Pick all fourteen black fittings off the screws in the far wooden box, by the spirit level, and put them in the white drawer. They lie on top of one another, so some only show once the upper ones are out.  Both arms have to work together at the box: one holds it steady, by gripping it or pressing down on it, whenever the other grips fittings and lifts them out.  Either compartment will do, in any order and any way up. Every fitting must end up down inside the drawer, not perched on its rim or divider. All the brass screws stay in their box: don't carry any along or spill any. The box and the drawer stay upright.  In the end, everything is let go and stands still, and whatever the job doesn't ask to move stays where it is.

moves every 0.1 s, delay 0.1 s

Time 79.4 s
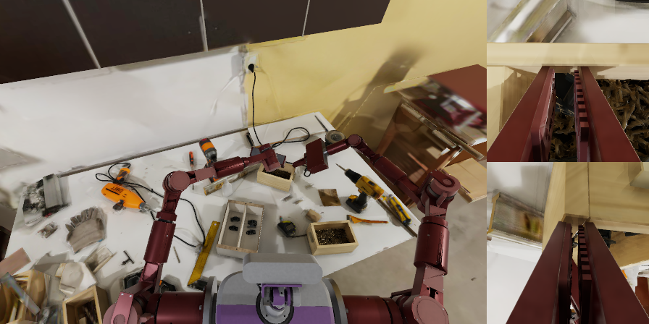C550 R563734441426567508488499401002e660676354 L535738448517586548594500465009e446660363

L505500497e502505501
L503496499e500504501
L502492500
L502487500501500500540
L502484500502500499540
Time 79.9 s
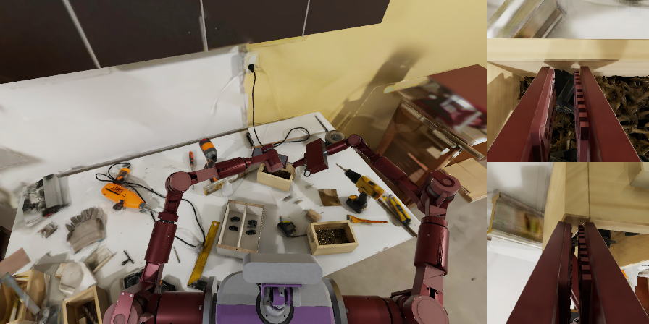C550 R563734441426567508488499401002e660676354 L537737447517586547594500465020e447661363

L502483499501500499523
L501484499501500500505
L501491499
L500497500
hold
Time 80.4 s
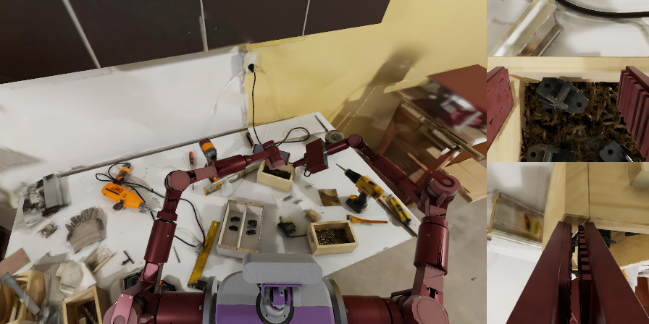C550 R563734441426567508488499401002e660676354 L538730446518585549594501465053e447658362

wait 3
L500506500
L501512499
L501513499
L500511499501500499500
L500508500
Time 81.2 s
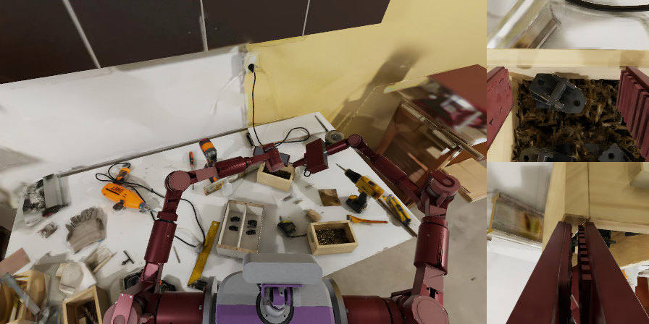C550 R563734441426567508488499401002e660676354 L538734446518585549594500465053e447659362

L497507501
L495509502
L496509502
L499509500
L500508500
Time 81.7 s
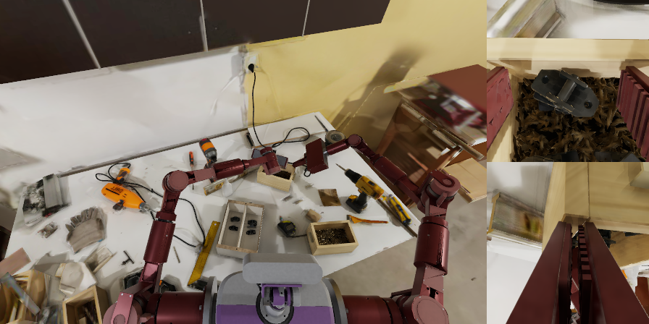C550 R563734441426567508488499401002e660676354 L537738446519585550594500465053e445660363

L500507501
L500504501500500500460
L500501500500500500460
L500500500500500500462
L500500500500500500462
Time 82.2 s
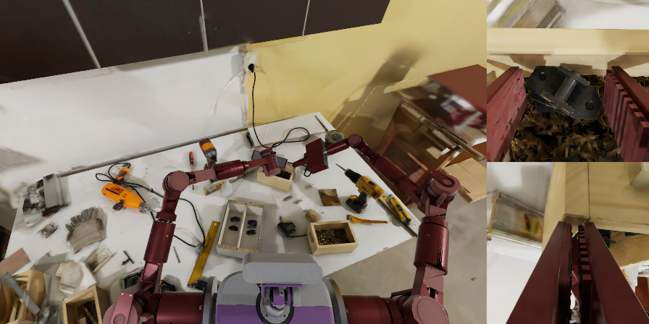C550 R563734441426567508488499401002e660676354 L537740447519585549594500465039e445661363

L500500500500500500462
L500493499
L500486498
L501467497
L502450497
L501466497e498491497
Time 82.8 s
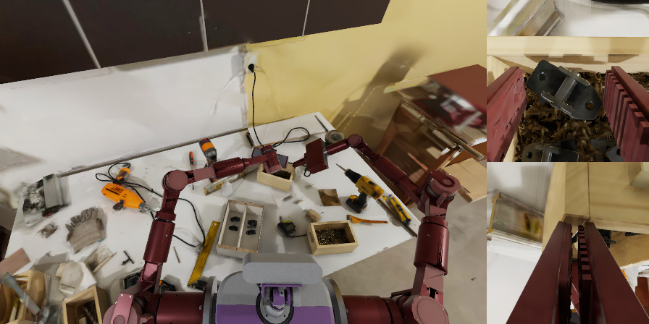C550 R563734441426567508488499401002e660676354 L536728446519585549594500465039e444658363

L499490496
L499501495
L499501496
L499500496
L499499497
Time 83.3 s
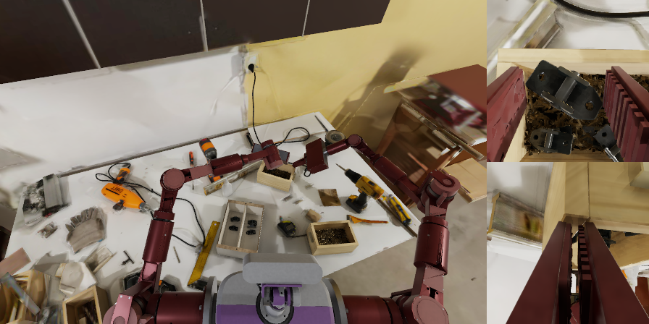C550 R563734441426567508488499401002e660676354 L536726443519585549594499465039e443656362

L499500497
L499500497
L499500498
L499500498
L499500498
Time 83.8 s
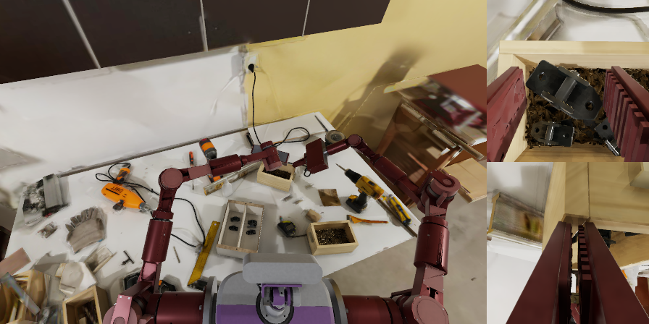C550 R563734441426567508488499401002e660676354 L536726442519585549594500465039e442655362

L499500498
L500500498
L500500498
L499500497
L499499497
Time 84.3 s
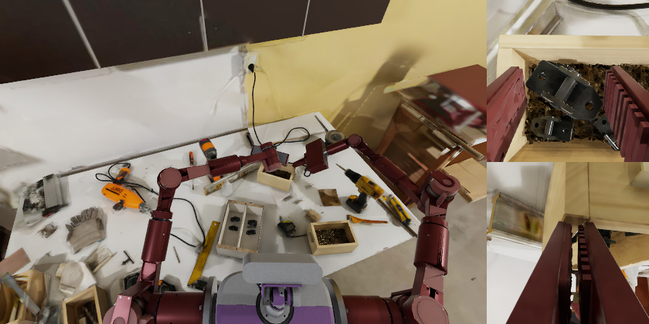C550 R563734441426567508488499401002e660676354 L535726441519585549594500465039e441654362

L499499498
L500500498
hold
hold
hold
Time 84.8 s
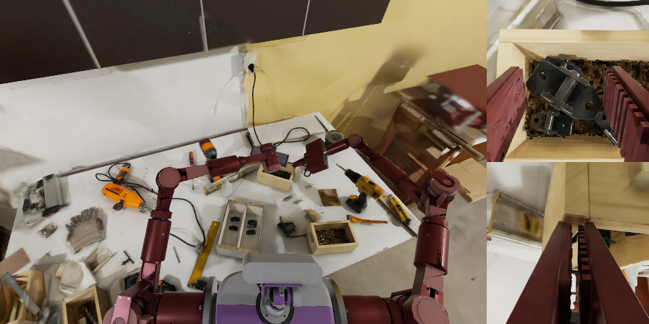C550 R563734441426567508488499401002e660676354 L535726440519585549594500465039e440652361

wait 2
L501499494e499496498
L504497476497501499490e497485493
L506495451493502499490e495472487
L503495430490501499490e493461479
L495499414488499501490e491454472
L483503404486498503490e490451466
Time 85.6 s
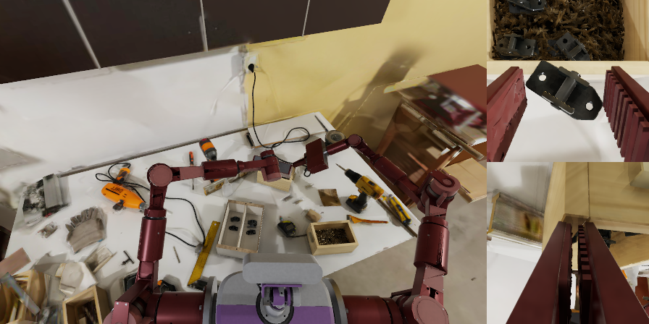C550 R563734441426567508488499401002e660676354 L536725411520591536593494465039e437638353

L471508400485496504490e489451461
L460511403486493506490e488454458
L454512412487491507490e490460458
L455511425489491507490e491467462
L462508445493493506490e493476469
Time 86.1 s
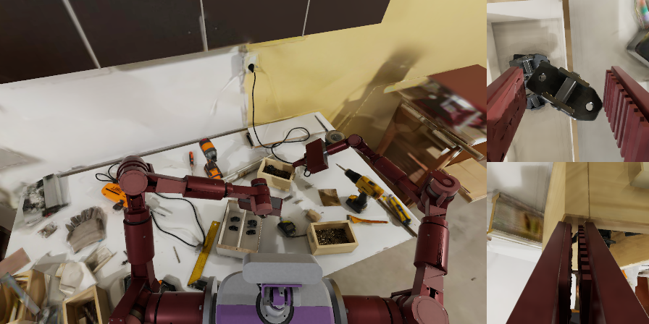C550 R563734441426567508488499401002e660676354 L514731363506599514598497478039e431618335

L476505467496495504490e495486481
L491501489e498495492
L498500498
hold
hold
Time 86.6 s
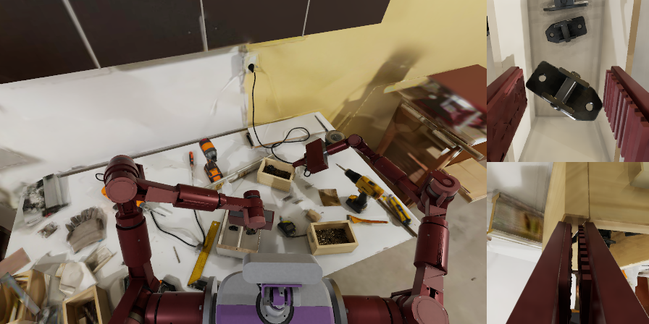C550 R563734441426567508488499401002e660676354 L507733355501599510599501483039e431613329

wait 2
L501513501e506502503
L501541502e520507509
L499561500e531512513
L497551497e526511511
L498522498e511505505
L500504500
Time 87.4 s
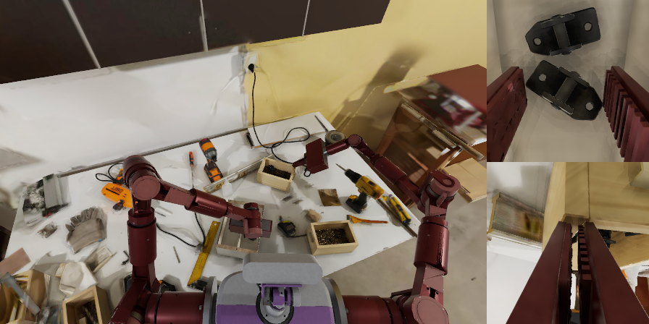C550 R563734441426567508488499401002e660676354 L507753355501599510599500483039e440616332

hold
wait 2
L500500500500500500514
L500499500500500500509
L500478500500500500506
L500457500
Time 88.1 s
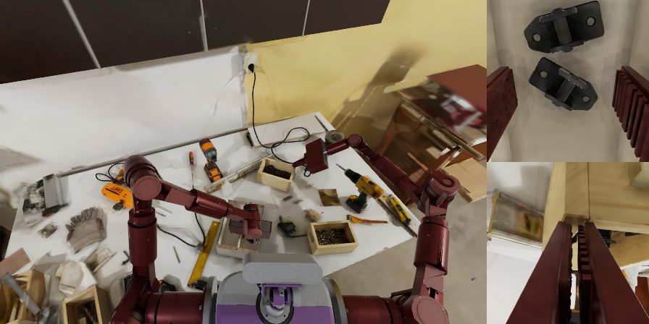C550 R563734441426567508488499401002e660676354 L507751355501599510599501483048e439616332

L501449500
L501448500
L500470500
L500492501
hold
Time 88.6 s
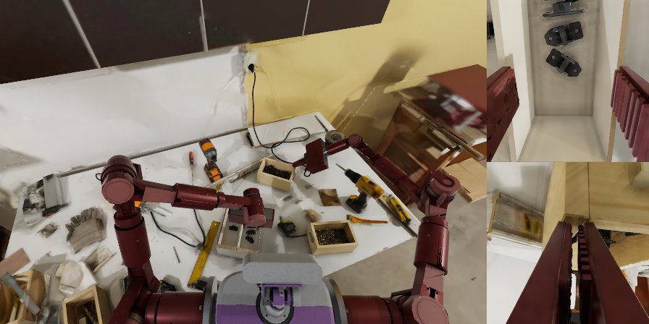C550 R563734441426567508488499401002e660676354 L508730355502599511599500483047e429612328

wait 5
L505499506501501499500e500502503
L517497523503503497500e503508512
L531495545506506495500e506517523
L541493565509507493500e510526533
L545493581511507493500e512534539
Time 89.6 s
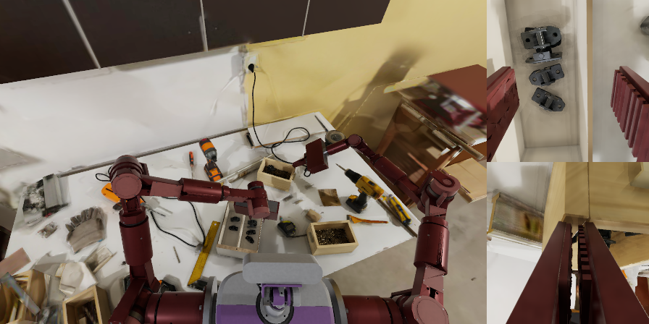C550 R563734441426567508488499401002e660676354 L519728372510598518597495475047e432620337

L544494592513507493500e514542542
L538498598514506494500e515548541
L528502600515504496500e516551538
L517507594514502498500e516552533
L506510584512500500500e514549527
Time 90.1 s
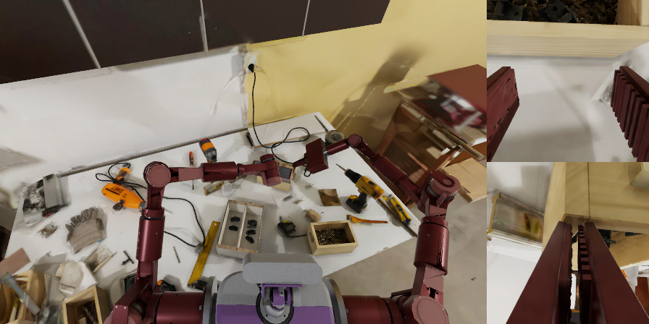C550 R563734441426567508488499401002e660676354 L537726418521589540593493465047e439639354

L499512569510499501500e512543520
L496512550508499502500e509533514
L496509529505500502500e506520508
L499504510e502508503
hold
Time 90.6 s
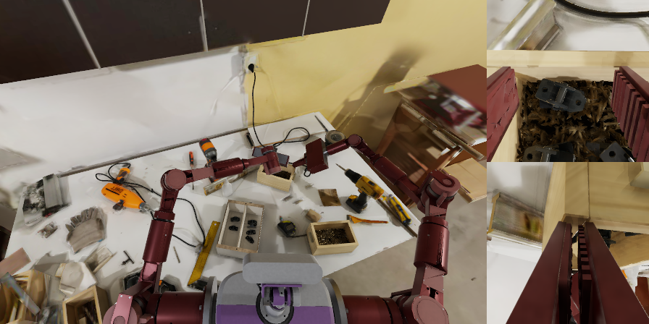C550 R563734441426567508488499401002e660676354 L537732446519583552594500465047e444657362

hold
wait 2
L500506501498500500507
L499512501496500501507
L499510500497499501500
L500510499498500500500
